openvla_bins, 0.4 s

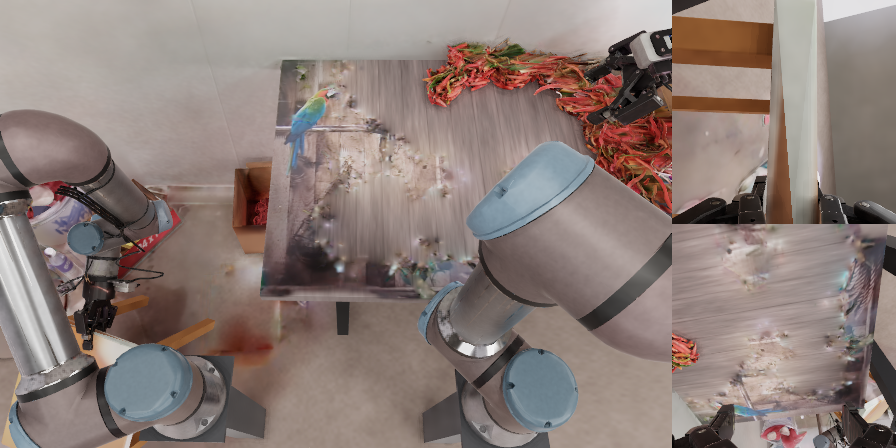R 425 -210 798, -54 28 79, -20 87 -44, 87. L -609 299 1184, -11 99 -3, -15 -4 -99, 35. Camera 984, -1 -45 -89

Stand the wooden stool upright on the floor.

128 128 128 128 128 128 255 134 114 138 120 125 129 1
